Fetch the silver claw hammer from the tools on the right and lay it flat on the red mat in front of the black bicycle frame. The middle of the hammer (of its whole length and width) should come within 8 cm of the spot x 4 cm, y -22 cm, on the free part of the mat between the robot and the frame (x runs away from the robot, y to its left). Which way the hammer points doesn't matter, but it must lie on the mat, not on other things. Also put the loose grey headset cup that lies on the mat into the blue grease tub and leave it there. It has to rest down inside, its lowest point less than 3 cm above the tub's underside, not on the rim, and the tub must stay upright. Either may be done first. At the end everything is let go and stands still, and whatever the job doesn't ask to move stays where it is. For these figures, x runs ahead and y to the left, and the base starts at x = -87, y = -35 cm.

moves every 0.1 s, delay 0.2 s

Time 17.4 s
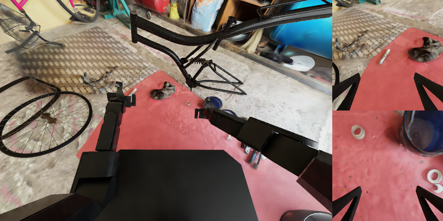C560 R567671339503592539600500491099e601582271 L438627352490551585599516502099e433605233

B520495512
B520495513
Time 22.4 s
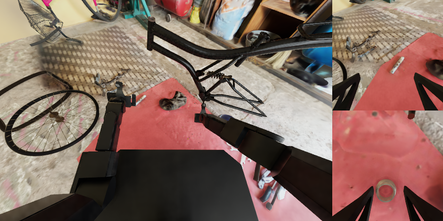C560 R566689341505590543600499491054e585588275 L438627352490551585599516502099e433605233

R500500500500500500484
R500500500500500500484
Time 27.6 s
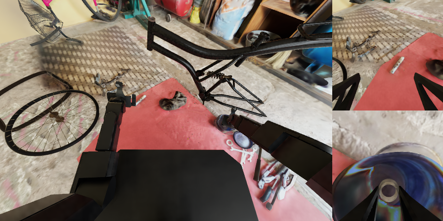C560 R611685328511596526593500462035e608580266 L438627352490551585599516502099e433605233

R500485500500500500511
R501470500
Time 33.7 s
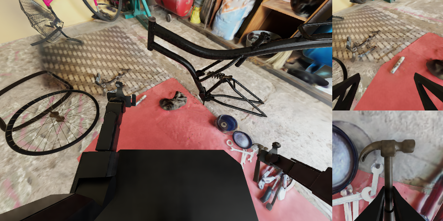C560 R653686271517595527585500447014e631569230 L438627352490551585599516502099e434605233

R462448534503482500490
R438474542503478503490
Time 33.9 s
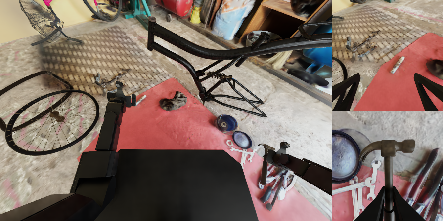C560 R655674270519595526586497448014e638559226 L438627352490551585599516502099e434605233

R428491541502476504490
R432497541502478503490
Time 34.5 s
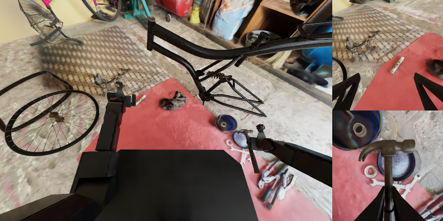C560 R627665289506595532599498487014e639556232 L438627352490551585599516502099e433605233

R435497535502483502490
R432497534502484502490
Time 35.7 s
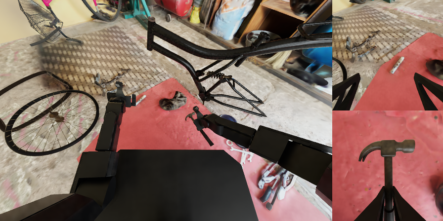C560 R548669322483594529587501549014e606581266 L438627352490551585599516502099e433605233

R487537515
R501530511500501497490
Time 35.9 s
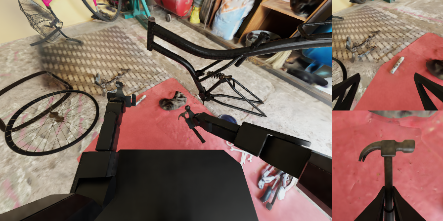C560 R538675326481594529586502552014e596585271 L438627352490551585599516502099e433605233

R507523509
R510515507
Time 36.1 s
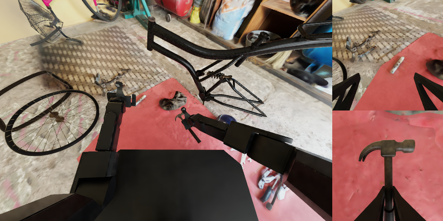C560 R535682327481594528585502552014e588587274 L438627352490551585599516502099e433605233

R506509507
R500504507
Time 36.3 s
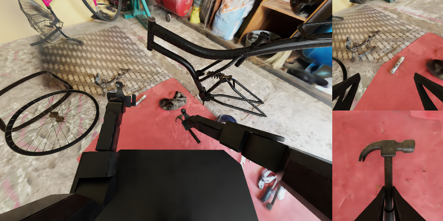C560 R537687327483595528586500551014e585588275 L438627352490551585599516502099e433605233

R499503506
R499501504
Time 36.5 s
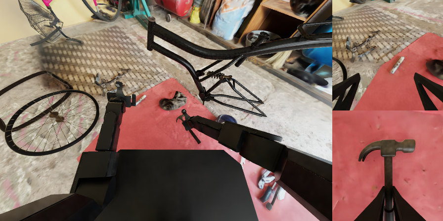C560 R537689328483595528586500551014e583588275 L438627352490551585599516502099e433605233

R502500503
R502500502
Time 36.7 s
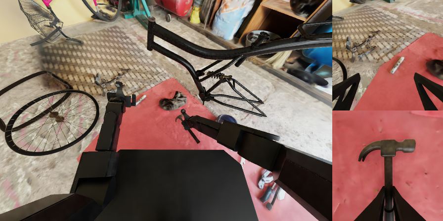C560 R536689328483594528586500552014e582588276 L438627352490551585599516502099e433605233

R502500502
R502500502
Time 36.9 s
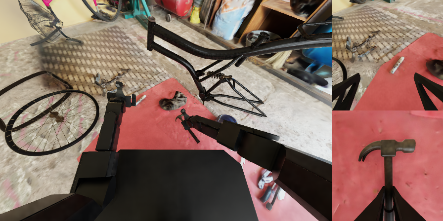C560 R536689329483594528586500552014e582588276 L438627352490551585599516502099e433605233

R502500502
R502500502
R501500502
R501500502
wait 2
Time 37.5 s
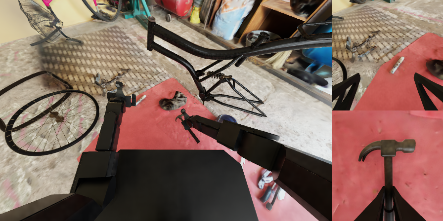C560 R536689329483594528586500552014e582588276 L438627352490551585599516502099e433605233

hold
R500500500500500500532
R500499500500500500532
R500486500500500500529
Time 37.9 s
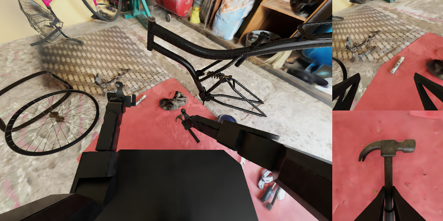C560 R536689329483594529586500551016e582588276 L438627352490551585599516502099e433605233

R499474499500500500508
R494455500501498503500
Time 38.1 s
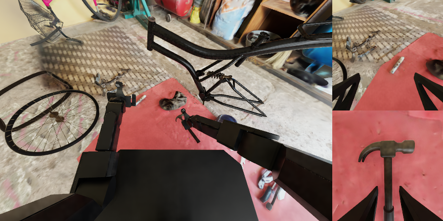C560 R536688329484595528586499551041e583588276 L438627352490551585599516502099e433605233

R501446500
R501452502502499502500
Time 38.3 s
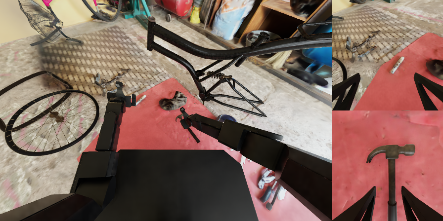C560 R534683329484595527586500552046e586587276 L438627352490551585599516502099e433605233

R496462504503499503500
R496481500
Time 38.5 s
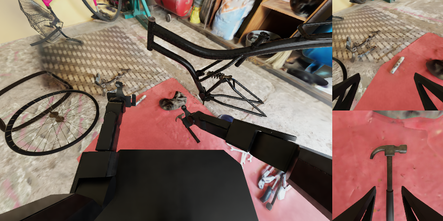C560 R536674328484595527585499552046e592585275 L438627352490551585599516502099e433605233

R498492498
R506499499
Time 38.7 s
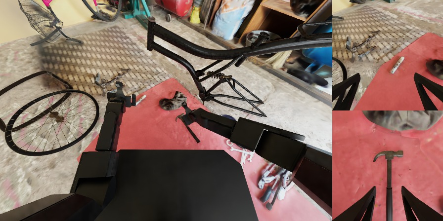C560 R534668329482594528585500553046e595583275 L438627352490551585599516502099e433605233

R508500500
R507500500
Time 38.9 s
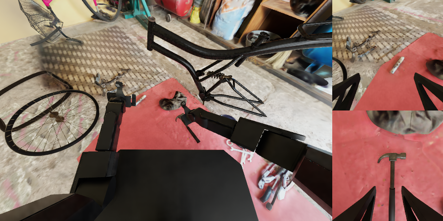C560 R533667329481594528585501553046e595583275 L438627352490551585599516502099e433605233

R507500500
R506501499
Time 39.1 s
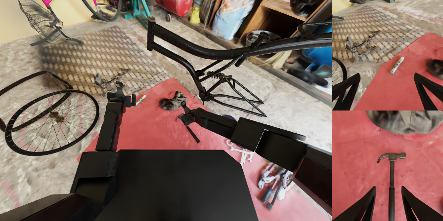C560 R533667329481594528585501553046e596583275 L438627352490551585599516502099e433605233

R502501498
hold
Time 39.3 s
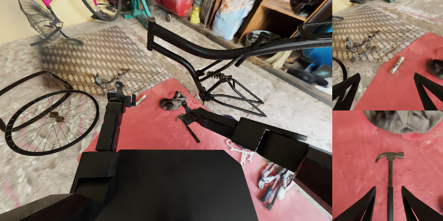C560 R535666329482594529585500553046e596582275 L438627352490551585599516502099e433605233

hold
hold
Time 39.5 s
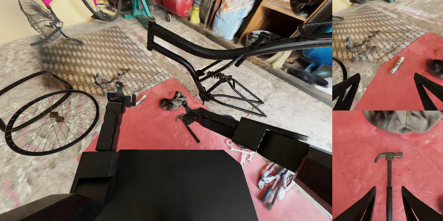C560 R535666329482594529585500553046e596582274 L438627352490551585599516502099e433605233

hold
hold
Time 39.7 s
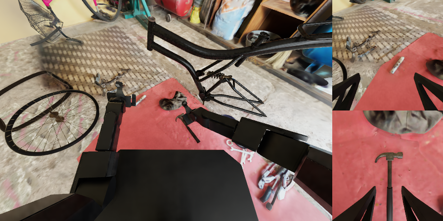C560 R535666329482594529585500553046e596582274 L438627352490551585599516502099e433605233

hold
hold
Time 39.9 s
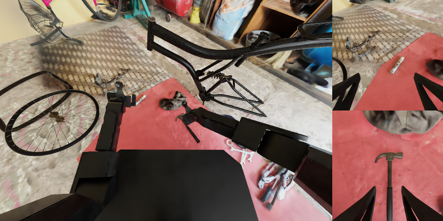C560 R535666330482594529585500553046e596582274 L438627352490551585599516502099e433605233

hold
hold
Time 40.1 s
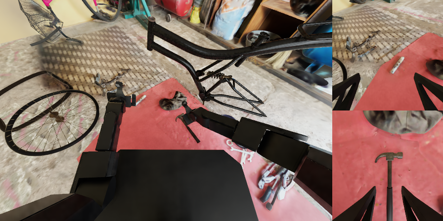C560 R535666330482594529585500553046e596582274 L438627352490551585599516502099e433605233

hold
hold
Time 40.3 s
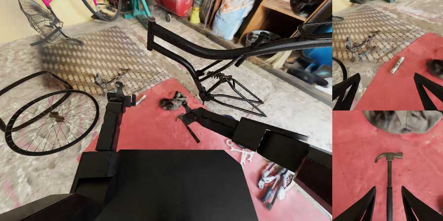C560 R535666330482594529585500553046e597582274 L438627352490551585599516502099e433605233

hold
hold
